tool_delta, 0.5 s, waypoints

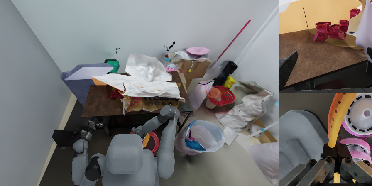R -71 1287 331, -22 97 -11, 54 21 82, 3. L -401 1003 504, 23 24 94, 97 2 -24, 100. Camera 1216, 0 78 63, 100 1 0

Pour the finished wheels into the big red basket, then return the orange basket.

R521477519505503508497
